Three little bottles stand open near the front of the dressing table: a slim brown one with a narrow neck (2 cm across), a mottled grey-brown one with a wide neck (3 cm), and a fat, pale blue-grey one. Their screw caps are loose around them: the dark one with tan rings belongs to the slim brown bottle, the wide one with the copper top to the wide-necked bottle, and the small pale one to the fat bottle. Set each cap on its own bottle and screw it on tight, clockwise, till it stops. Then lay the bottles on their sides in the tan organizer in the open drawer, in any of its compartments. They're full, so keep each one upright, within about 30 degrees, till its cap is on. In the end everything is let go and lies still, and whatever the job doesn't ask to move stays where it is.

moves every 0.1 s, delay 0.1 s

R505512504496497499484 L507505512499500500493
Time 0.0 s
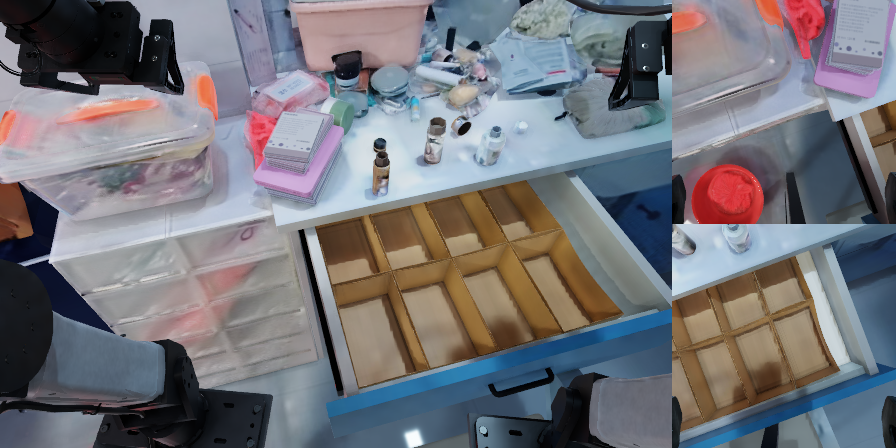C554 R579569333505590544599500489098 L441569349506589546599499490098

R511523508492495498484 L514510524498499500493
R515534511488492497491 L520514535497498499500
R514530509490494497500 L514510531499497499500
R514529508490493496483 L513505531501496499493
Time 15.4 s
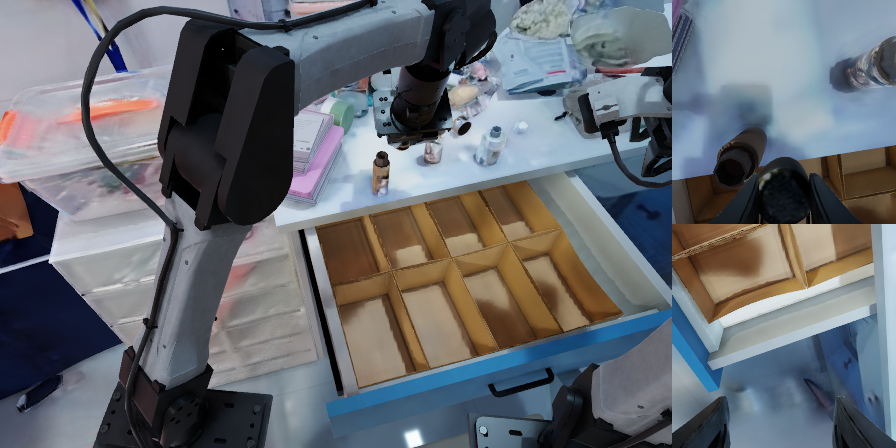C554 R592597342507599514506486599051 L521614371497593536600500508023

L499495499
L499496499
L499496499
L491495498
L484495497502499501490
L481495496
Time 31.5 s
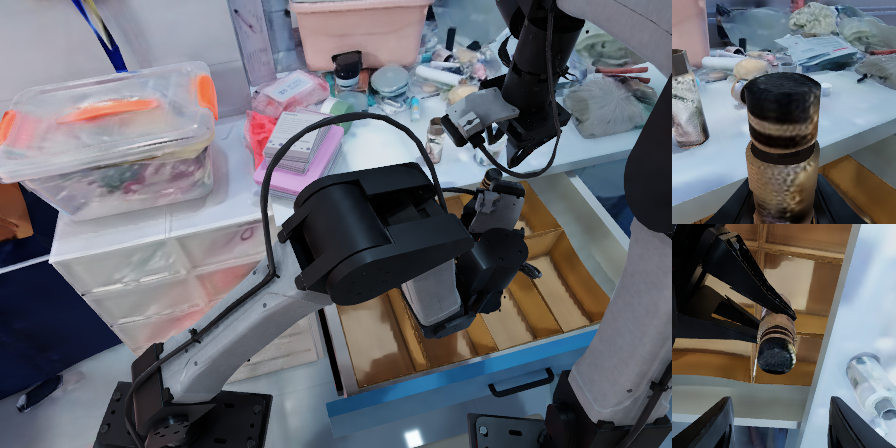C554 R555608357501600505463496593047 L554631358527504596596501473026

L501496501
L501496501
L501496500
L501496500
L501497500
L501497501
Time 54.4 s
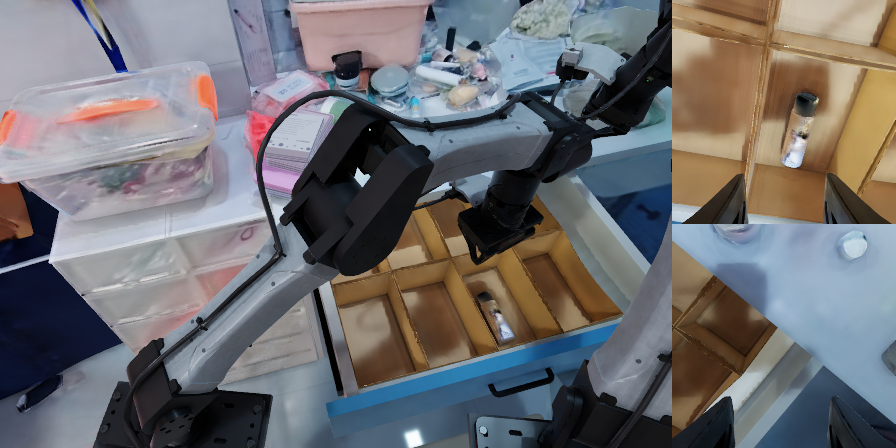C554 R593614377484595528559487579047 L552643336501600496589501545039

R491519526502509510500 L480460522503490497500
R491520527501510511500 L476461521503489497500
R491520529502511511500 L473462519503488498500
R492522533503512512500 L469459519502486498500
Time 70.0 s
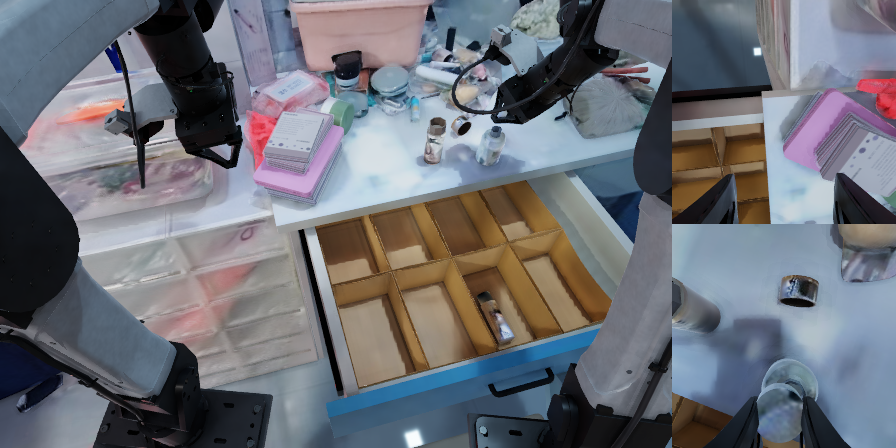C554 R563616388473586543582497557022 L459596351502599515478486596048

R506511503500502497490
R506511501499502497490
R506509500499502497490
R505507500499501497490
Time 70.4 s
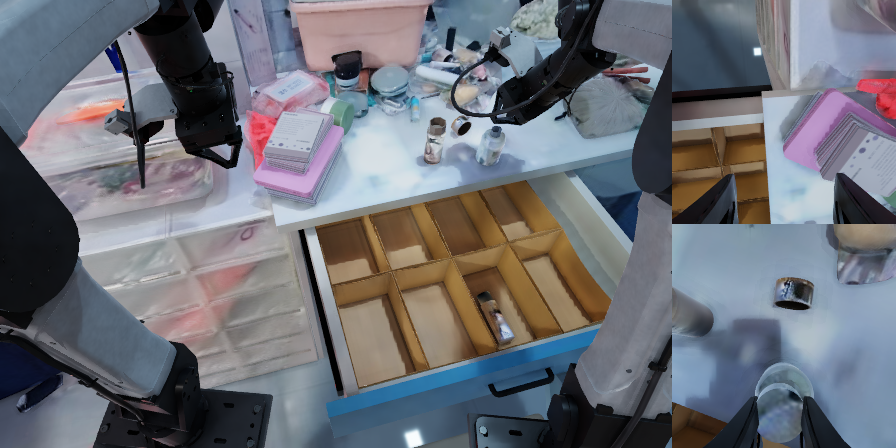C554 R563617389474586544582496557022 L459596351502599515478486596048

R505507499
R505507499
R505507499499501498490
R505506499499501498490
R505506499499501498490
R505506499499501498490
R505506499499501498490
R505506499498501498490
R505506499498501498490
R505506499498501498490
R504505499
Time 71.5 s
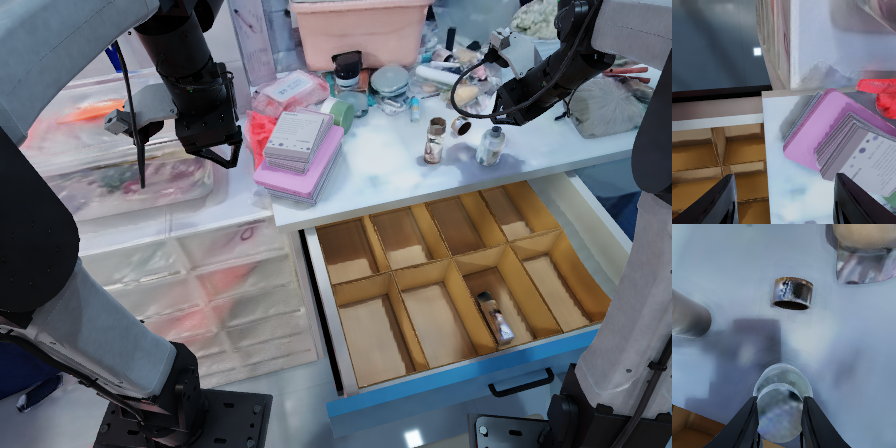C554 R564618389474586544582496557022 L459596351502599515478486596048

R505504499
R504503499
R504503499
R504503499
R504503499
R504503499
R504503499
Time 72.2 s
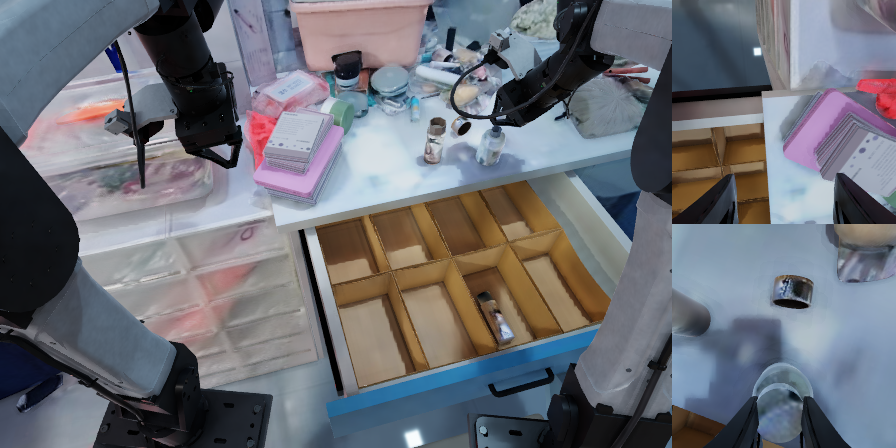C554 R564618389474586544582496557022 L459596351502599515478486596048

R504502499
R503502499
R502501499
hold
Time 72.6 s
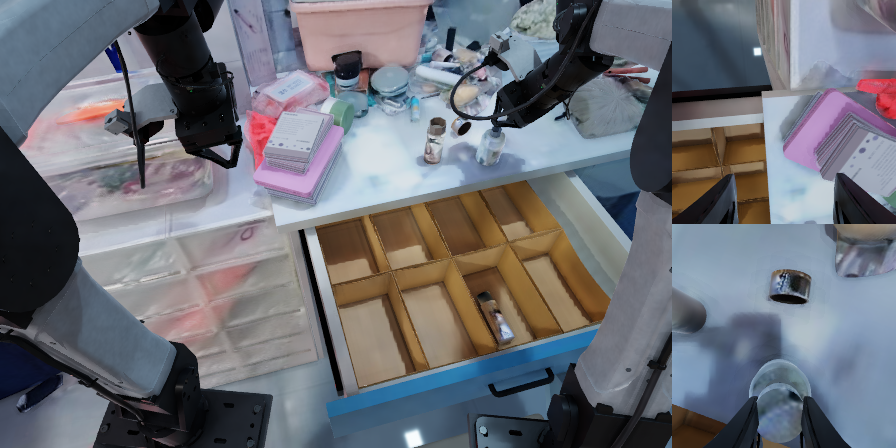C554 R564619389475587544582495556022 L459596351502599515478486596048

hold
R502503499
R502507499
R502507499
R501509499
R501510501
R501509501
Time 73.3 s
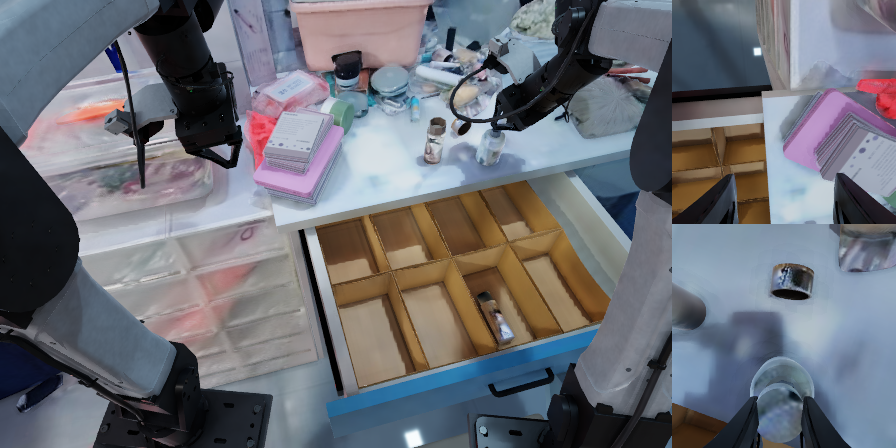C554 R564620388475587543582496556022 L459596351502599515478486596048

R501510501
R502510501
R502509502
R501507502
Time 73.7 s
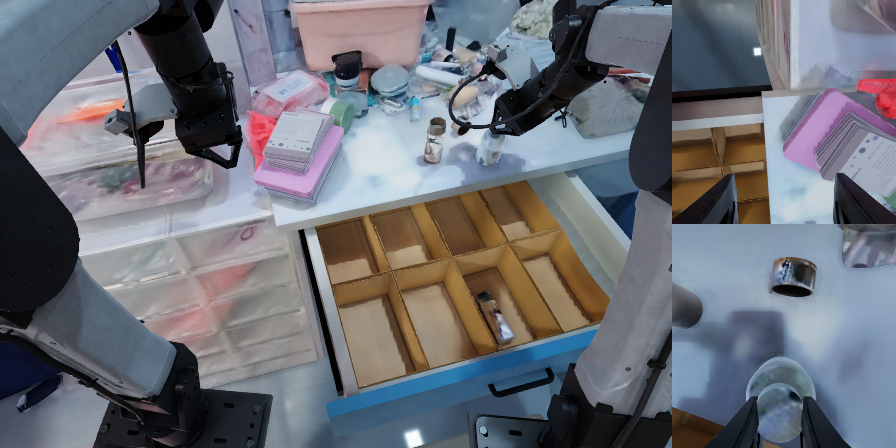C554 R564623388475587543582496556022 L459596351502599515478486596048

R501505501
R501503501
R501502500
hold
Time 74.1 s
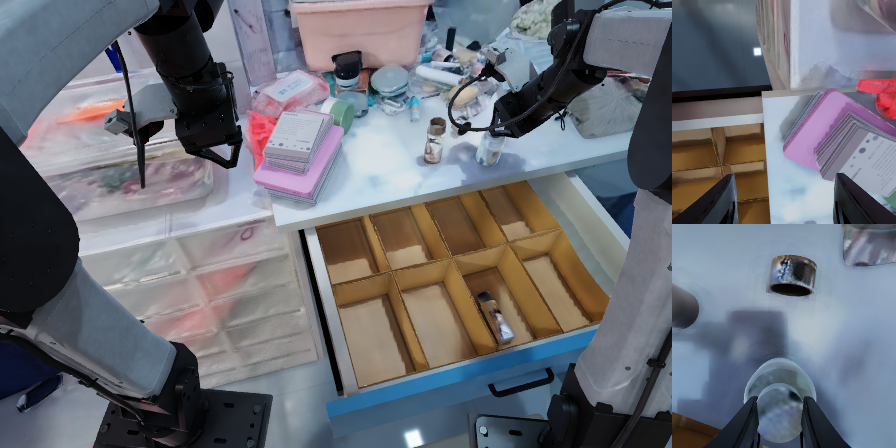C554 R564624389475587543583496556022 L459596351502599515478486596048

hold
R501502500
R501502500
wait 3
R500501500501500500540
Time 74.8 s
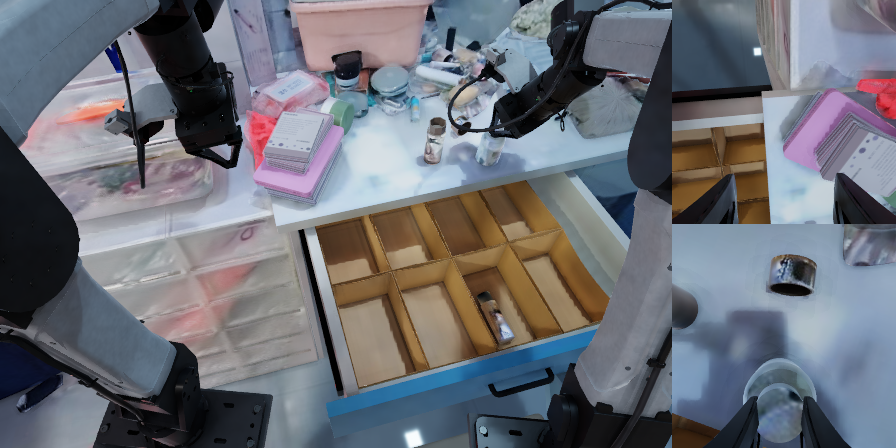C554 R564624389475587543582495556022 L459596351502599515478486596048

R500500500501500500540
R500499500501500500528
R500497501
R500496502
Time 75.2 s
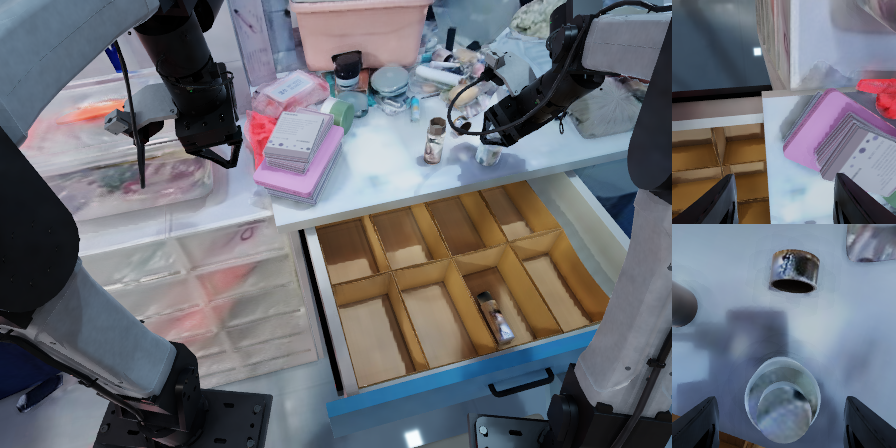C554 R564625388475587543582496556062 L459596351502599515478486596048

R500497501
R500497501
R500497501
R500498501507499505507
R499499501513498509507
R499497501518498514500
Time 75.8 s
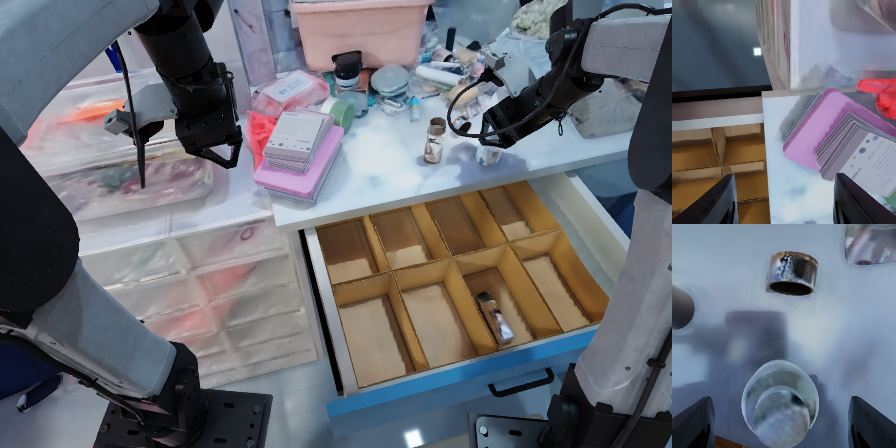C554 R564628388474586544583496556067 L459596351502599515478486596048

R499484507524497516500
R497472516530496517500
R495467519532496518500
R493468518532495518500
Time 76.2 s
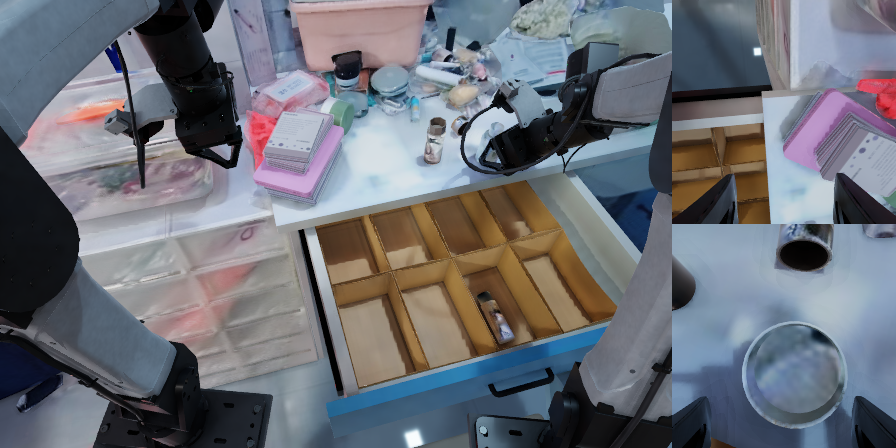C554 R565634385463576554583500556069 L459596351502599515478486596048

R494469516532495518500
R494469515532495518500
R495471514531495518500
R495476513530495518500
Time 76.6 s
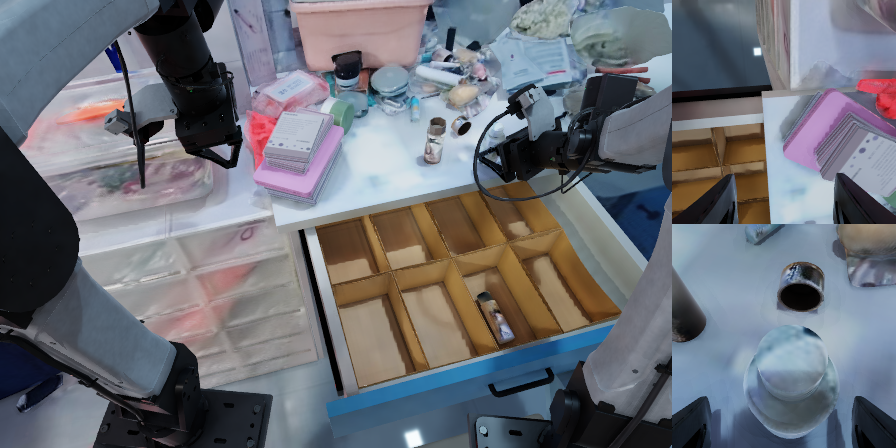C554 R565632386452553570582500557069 L459596351502599515478486596048

R496482510528494519500
R496483507528494519500
R497480506529494518500
R497480504524495513500
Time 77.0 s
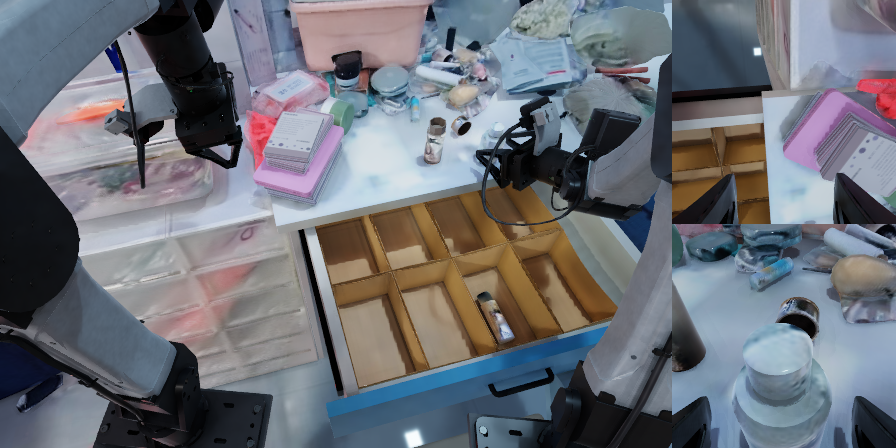C554 R564633389444527578581502558069 L459596351502599515478486596048

R497481502519496508500
R498482501515497505500
R499488501512497503500
R500496501508498503500
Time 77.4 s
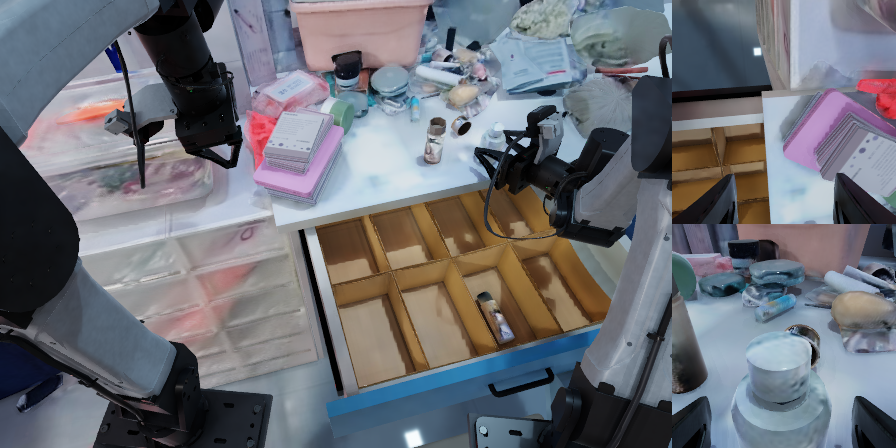C554 R563632390440510580580500560069 L459596351502599515478486596048

R501500501506498503500
R502497503506499502500
R503494503505499501500
R502493503504499500500
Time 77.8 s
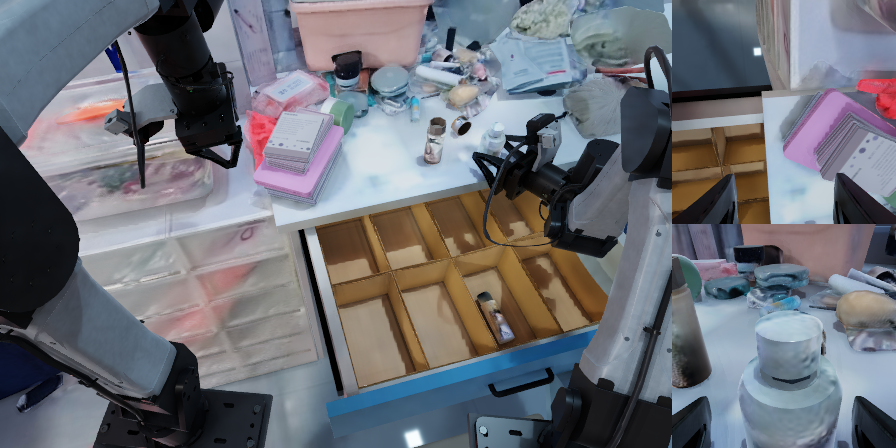C554 R563634389439505579579501561069 L459596351502599515478486596048

R502493503504499500500
R502494503503500500500
R503494504
R503496503
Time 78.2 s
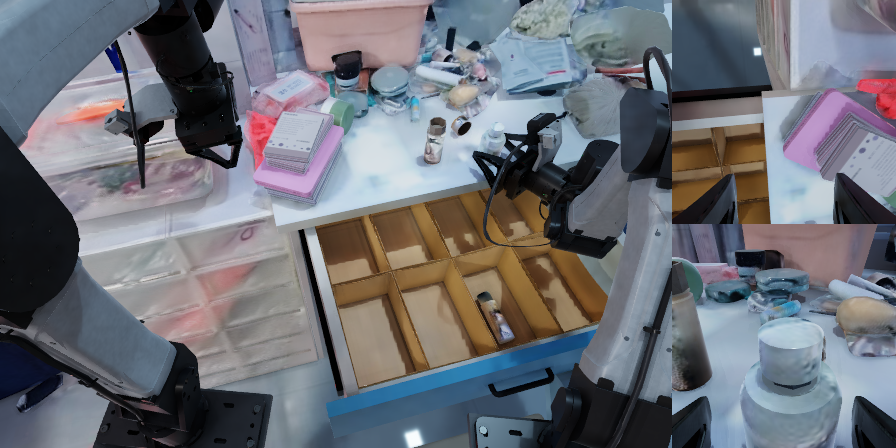C554 R563633389439504579579499561069 L459596351502599515478486596048

R503496503
R503496503
R503496503
R503496503
R503496503
R502496503
R501498502
hold
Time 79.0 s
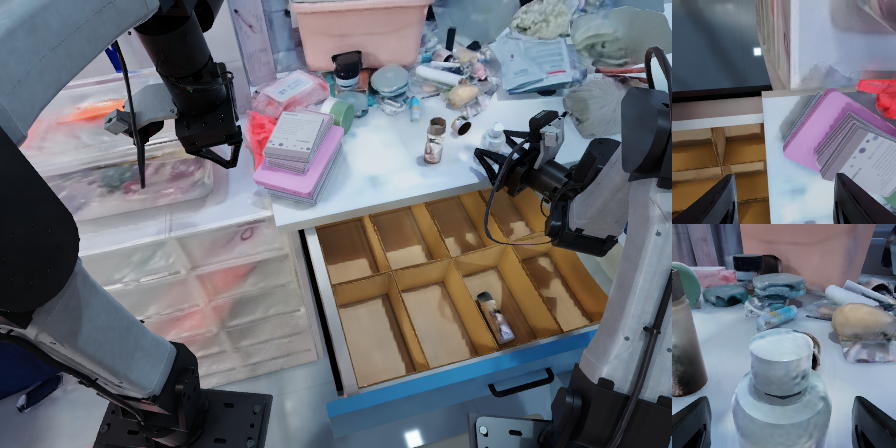C554 R564632390439503579579498561069 L459596351502599515478486596048

hold
hold
R500501500500499500461
R500501500500499500461
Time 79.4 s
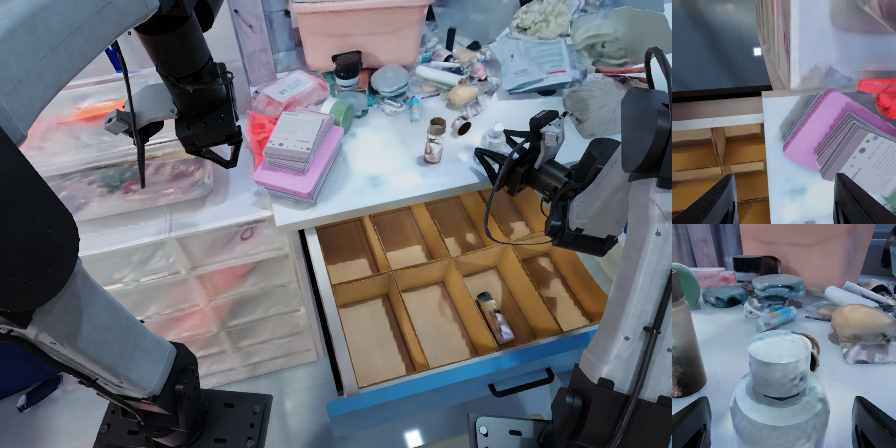C554 R564632390439503579579498561060 L459596351502599515478486596048

R500500500500499500478
R500500500500500500490
R500500500500500500490
R500500500500500500490
R496487496499502500490
R492473492499503500490
R490466490498504500490
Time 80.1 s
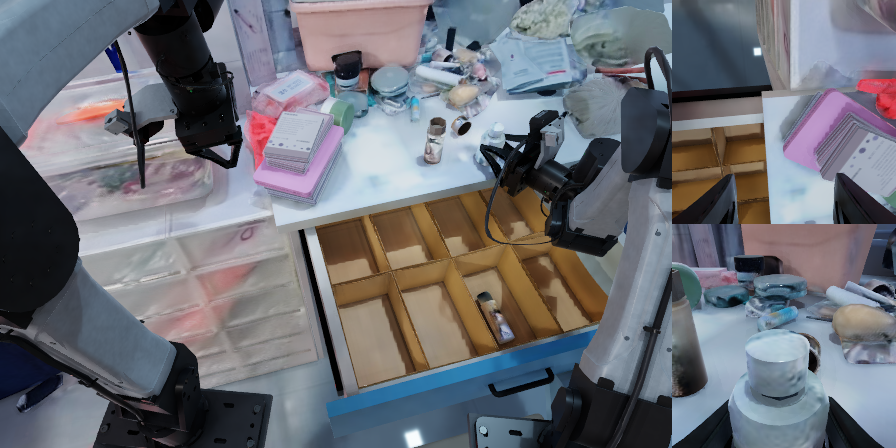C554 R563632389439503579579499561040 L459596351502599515478486596048

R482468486499507500490
R474476482499510499490
R468489476497512499490
R468490475497514499490
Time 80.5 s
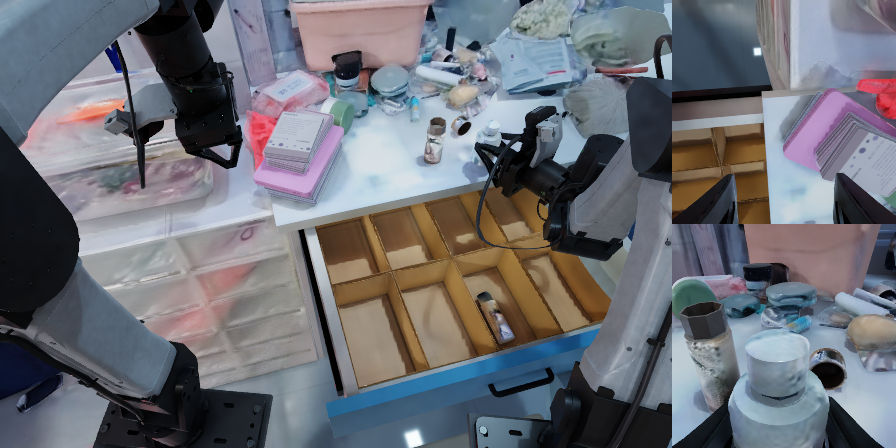C554 R557627383443507582582503557040 L459596351502599515478486596048

R472484478500516497490
R476479481503517497490
R476479482504518496490
R476481482504519496490
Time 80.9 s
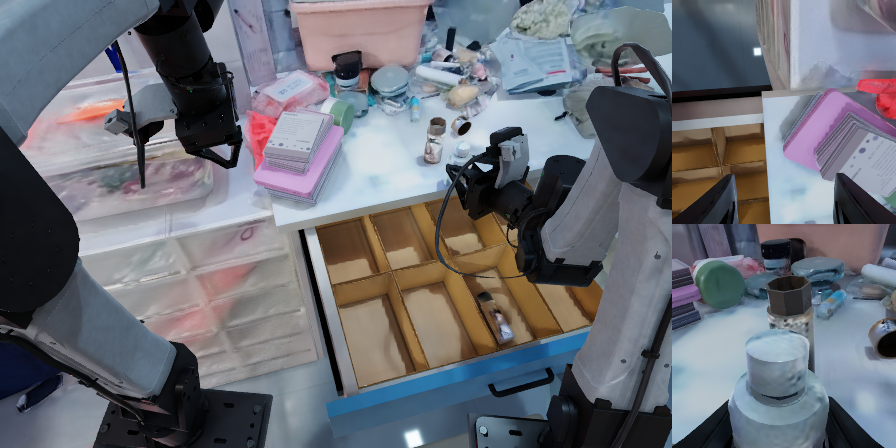C554 R544628373451515586587506549040 L459596351502599515478486596048

R476481482503519497490
R477480484505520497490
R478479485506522498490
R480481485505522498490
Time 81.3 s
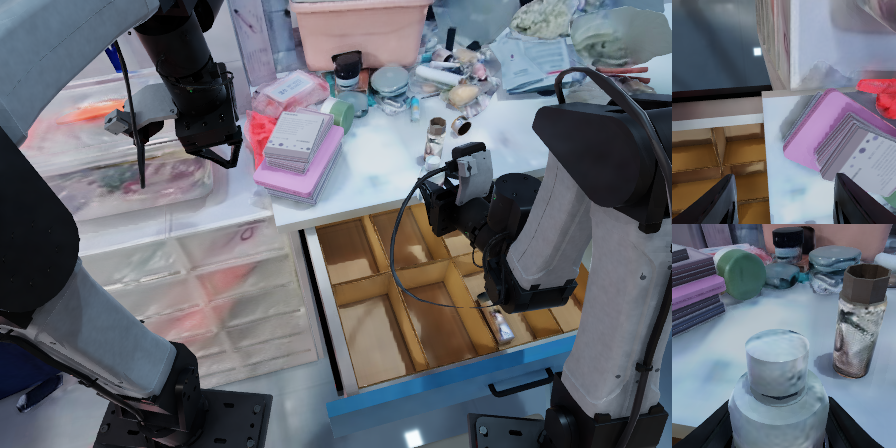C554 R531628365461520590592503539040 L459596351502599515478486596048

R480481485506523499490
R482480486508524500490
R483484486507524500490
R482484487508524501490
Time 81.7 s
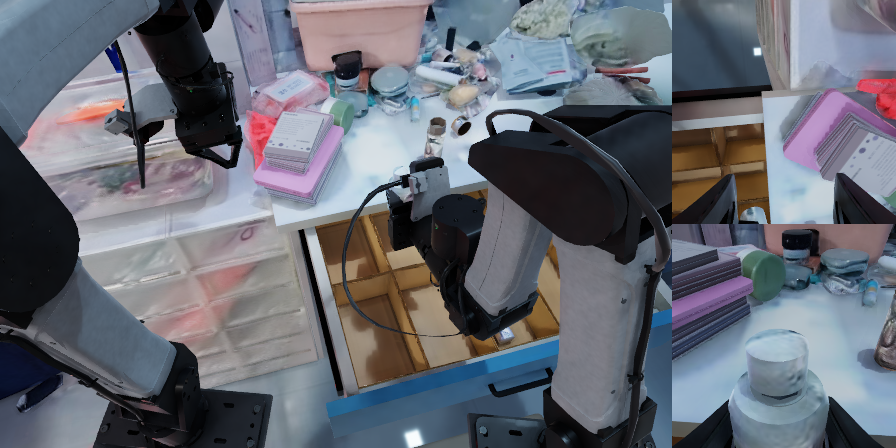C554 R518627359473519594596498528040 L459596351502599515478486596048

R481486489508525502490
R481490489507524502490
R481493489506524502490 L515504499498506500500
R481495489505524502490 L529508497497511501500
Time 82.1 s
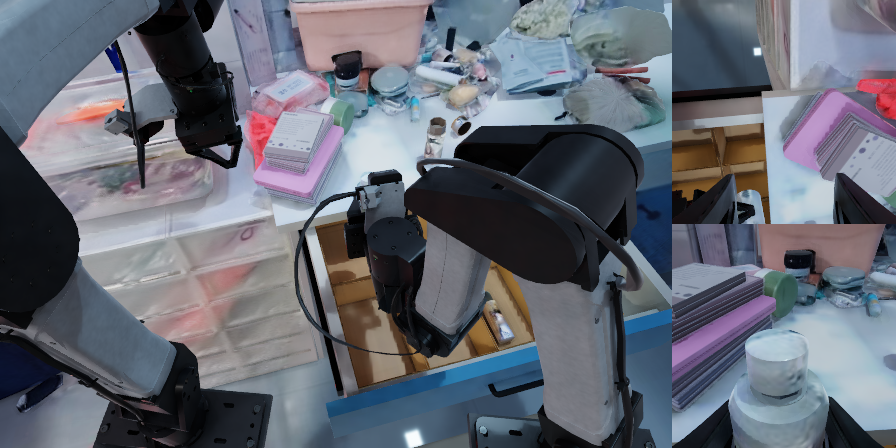C554 R506624355487511598599497514040 L459596351502599515478486596048

R480497489505523502490 L540512496496515502500
R477498489504523502490 L545513496495517503500
R477499488503522501490 L543512498496516503500
R479499489503521501490 L539510500497514503500
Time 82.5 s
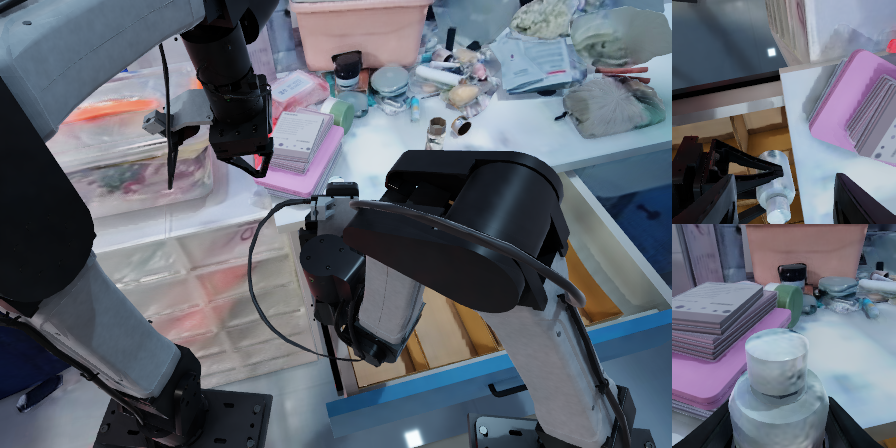C554 R493623353502505600600501497040 L471600349502600509493491599048

R489500490502517500490 L528505501499510502500
R502503492500513498490 L523503501499508502493
R510502494499509497490 L521502501499508502493
R509500496499506497490 L521503501499508502500
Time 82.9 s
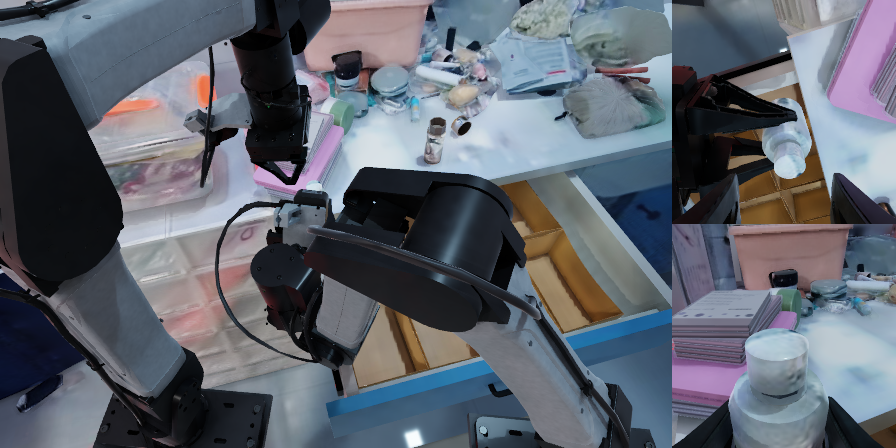C554 R487623351515502599599504485040 L481603348502600506505494600044

R506500496499504498490 L519504499498508502500
R504499496500503498490 L515503498498506502500
R504499496500503499490 L512502499499505502500
R503498497500503499490 L512501498499505502500
